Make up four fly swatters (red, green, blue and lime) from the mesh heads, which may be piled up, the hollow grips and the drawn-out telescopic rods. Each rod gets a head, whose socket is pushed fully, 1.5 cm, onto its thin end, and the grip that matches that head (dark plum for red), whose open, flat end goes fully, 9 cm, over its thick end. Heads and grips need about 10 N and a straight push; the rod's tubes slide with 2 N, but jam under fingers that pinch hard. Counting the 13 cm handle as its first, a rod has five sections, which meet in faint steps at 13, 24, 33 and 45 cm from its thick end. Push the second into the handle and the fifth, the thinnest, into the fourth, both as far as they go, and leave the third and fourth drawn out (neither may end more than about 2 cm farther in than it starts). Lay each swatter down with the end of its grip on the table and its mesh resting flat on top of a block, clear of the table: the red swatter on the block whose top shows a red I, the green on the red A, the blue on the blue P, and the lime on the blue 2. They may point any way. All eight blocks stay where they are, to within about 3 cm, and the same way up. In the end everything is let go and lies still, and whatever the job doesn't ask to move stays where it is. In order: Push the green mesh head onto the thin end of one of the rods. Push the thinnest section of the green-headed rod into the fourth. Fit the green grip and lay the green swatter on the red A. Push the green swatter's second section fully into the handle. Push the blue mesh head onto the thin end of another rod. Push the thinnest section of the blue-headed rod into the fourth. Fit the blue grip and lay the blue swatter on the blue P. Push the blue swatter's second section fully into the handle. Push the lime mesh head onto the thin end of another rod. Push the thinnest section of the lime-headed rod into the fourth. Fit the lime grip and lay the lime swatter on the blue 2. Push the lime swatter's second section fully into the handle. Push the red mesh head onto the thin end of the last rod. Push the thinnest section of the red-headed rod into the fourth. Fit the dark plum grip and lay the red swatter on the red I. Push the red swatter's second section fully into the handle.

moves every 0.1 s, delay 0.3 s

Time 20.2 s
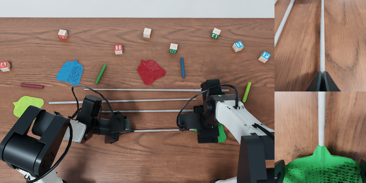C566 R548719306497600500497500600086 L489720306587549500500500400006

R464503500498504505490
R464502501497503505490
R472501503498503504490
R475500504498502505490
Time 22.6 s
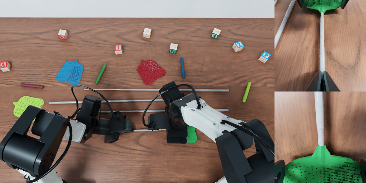C566 R525720306494600500501500600086 L488721306587549500501500400005

R493497500500499503490 L502498498
R494497500500499503490 L502499498
R494497500500499503490 L501499498
R494497500500499503490 L501499498
R494497500500499503490 L501499498
R494498500500499503490 L501499498
R494498500500499503490 L502499498
R494497500500499503490 L502499498
R494497500500499503490 L501499498
R499497500500500501514 L501499498
R503497500500500500506 L501499498
R505492500 L501502498
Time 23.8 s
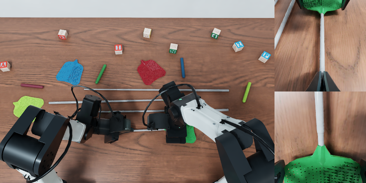C566 R525720306493600500501500600086 L488721306587549500501500400005

R520491500501502494500 L499506501
R524488501502502498495 L498511502
R524486502503502505495 L496515501499498503500
R523487501502502510492 L496514500499498504514
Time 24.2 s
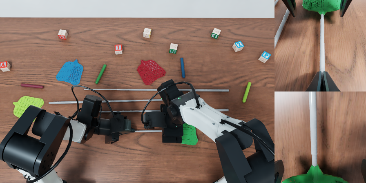C566 R519718306483599498499502600091 L490719306589546499498501400005

R521491496500500512492 L495511500499498504511
R519495491499499513492 L494503501499498504509
R518498488498499514492 L493498503499497504500
R516499488499499514492 L489484512501497503509
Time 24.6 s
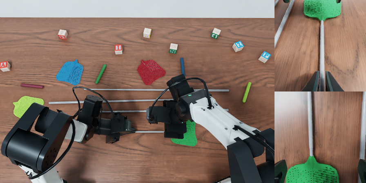C566 R518710309464593501501499600080 L490721306589546498497501400017

R514500488499499514492 L486471523504497502507
R515503488499499508492 L487473526507497502500
R511504488499499509492 L482477531509492502500
R508505488499500511492 L476482532506487503500
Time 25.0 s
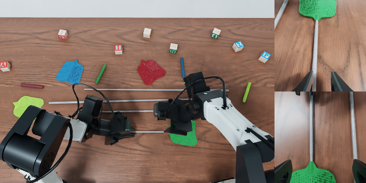C566 R517706309442582500500500600068 L489717305588547494497493400026

R495509488498501508492 L472489534503482504500
R483514487496501504492 L472495535502478504500
R486518485494502499492 L476502528500480505500
R485522483490504496492 L474507523496478506500
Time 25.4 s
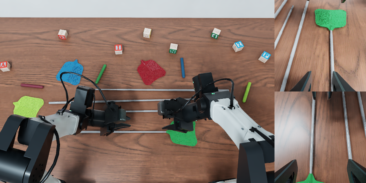C566 R514701310427568502498495600056 L484709313589545504505499400026

R483526486490506495492 L473511521494477506500
R481528487490507494492 L471512521494476506500
R481531487488508493492 L470513521494475506500
R481531490488509493492 L469513522494474506500
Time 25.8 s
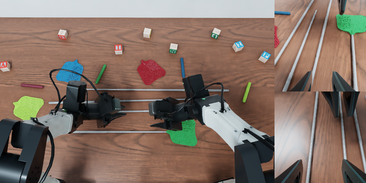C566 R501699309419559499492490599044 L480706322588544519520503402026

R484532492489510492492 L469513521494475506500
R485532494489511492495 L467512522494474506500
R483533496490512491500 L466512523494473505500
R485534499491512491500 L467512522495473505500
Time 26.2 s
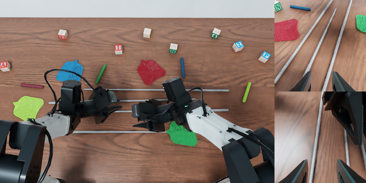C566 R486699307415553495489492599032 L476706328583544533536501407026

R485534503492513490500 L466513522495473505500
R483533508494514491500 L465514522494472505500
R482530511496514491500 L464515521494473505500
R494526515497515490500 L461515524493470505500
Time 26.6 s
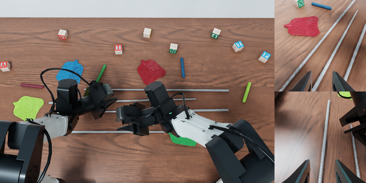C566 R474700303412547490487497599031 L471705335576544547552501414026

R507523519499515489500 L458515528494467505500
R514522521501515489500 L463515523494472504500
R514521521502514490500 L463515523494473504500
R514521521502513490500 L464513524496474504500
